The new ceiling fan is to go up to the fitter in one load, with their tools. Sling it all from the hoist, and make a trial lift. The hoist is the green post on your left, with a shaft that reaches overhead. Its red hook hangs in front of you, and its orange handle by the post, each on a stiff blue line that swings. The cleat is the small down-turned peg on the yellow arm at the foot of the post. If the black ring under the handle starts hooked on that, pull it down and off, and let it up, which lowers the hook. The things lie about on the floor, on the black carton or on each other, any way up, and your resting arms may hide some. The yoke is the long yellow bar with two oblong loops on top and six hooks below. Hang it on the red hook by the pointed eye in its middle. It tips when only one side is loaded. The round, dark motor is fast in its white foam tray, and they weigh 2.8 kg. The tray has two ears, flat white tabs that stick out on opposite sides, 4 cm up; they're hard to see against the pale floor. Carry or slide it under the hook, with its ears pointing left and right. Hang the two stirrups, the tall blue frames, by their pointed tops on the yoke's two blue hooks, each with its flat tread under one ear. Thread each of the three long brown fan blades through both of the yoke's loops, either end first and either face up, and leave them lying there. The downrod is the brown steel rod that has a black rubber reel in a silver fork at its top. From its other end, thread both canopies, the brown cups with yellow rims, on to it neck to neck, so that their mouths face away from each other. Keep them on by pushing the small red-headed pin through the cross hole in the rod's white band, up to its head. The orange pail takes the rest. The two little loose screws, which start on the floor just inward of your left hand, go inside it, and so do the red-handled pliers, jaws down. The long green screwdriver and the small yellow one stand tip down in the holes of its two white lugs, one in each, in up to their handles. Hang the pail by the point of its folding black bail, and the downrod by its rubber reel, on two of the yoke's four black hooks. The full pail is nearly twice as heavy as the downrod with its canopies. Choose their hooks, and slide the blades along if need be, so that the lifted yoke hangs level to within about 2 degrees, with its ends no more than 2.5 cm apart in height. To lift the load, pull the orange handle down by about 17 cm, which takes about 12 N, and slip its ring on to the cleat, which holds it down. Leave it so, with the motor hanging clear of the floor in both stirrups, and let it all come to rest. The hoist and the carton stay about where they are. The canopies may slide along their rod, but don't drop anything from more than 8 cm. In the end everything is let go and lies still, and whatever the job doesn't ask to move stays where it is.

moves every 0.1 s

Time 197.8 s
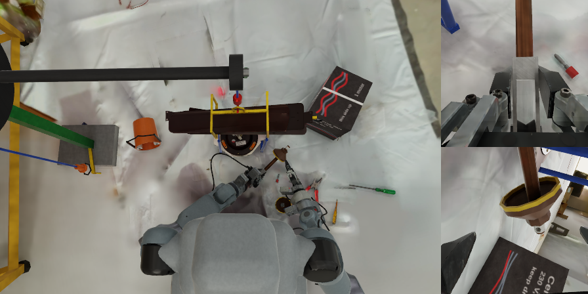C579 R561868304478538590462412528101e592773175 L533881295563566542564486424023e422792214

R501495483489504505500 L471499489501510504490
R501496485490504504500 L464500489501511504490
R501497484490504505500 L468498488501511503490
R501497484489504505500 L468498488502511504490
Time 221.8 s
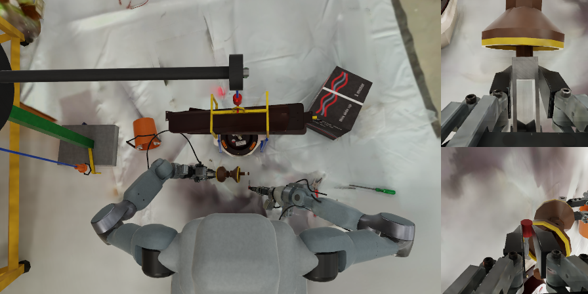C579 R513866273425564519435424502011e628756228 L472881292577564499499500400023e387770232

R485490508502497516490
R493496506501499509490
R501502505
R501501503
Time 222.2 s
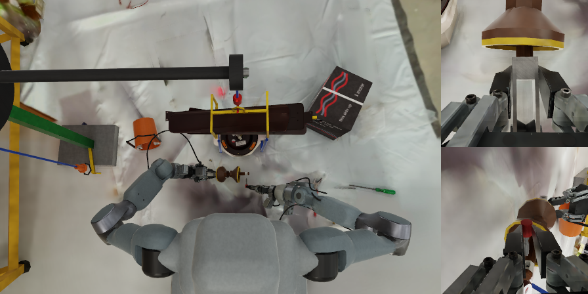C579 R510865274419555519444417500011e627758229 L472881292577564499499500400023e387770232

R499499502
R499499502
R499499502
R500499502
R500499502
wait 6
R499500501500500493490
R499501501500500485490
R495495501501499484490
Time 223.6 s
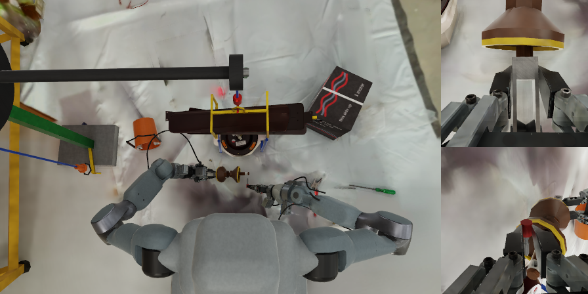C579 R512867275426565519434425501011e627757229 L472881292577564499499500400023e387770232

R494493501501499484490
R495495501501500484490
R494494501501500485490
R494495500501499484490
